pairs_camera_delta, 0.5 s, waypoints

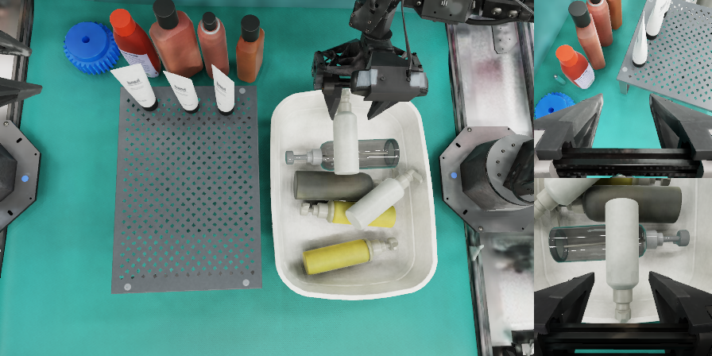R 139 -108 594, -4 61 79, -100 -1 -5, 56. L -290 -129 431, 65 -13 75, 36 92 -15, 46. Camera 691, 5 -18 -98

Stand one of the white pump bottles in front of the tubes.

R: position x=-1 y=+3 z=+16 rotation rx=+0.6 ry=-0.4 rz=-1.0 grip=+1 | L: position x=+0 y=+0 z=+0 grip=+1
